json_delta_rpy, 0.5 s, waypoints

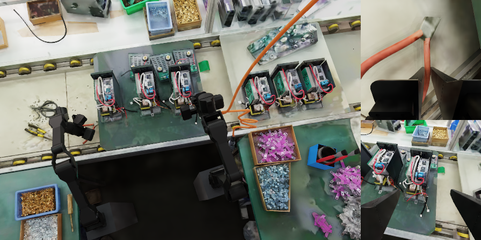R 350 -305 353, 75 -1 -66, 1 -100 2, 86. L 461 269 35, -10 -39 -92, -60 -71 37, 8. Camera -48 -95 1468, 29 -9 -95, -31 -95 0

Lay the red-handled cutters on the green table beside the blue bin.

{"right": {"position": {"x": 0.1, "y": -0.3, "z": 0.2}, "rotation": {"roll": 0.0, "pitch": -0.1, "yaw": -0.1}}, "left": {"position": {"x": 1.4, "y": 23.3, "z": 53.7}, "rotation": {"roll": 1.5, "pitch": 0.8, "yaw": 4.2}, "grip": 0.00}}
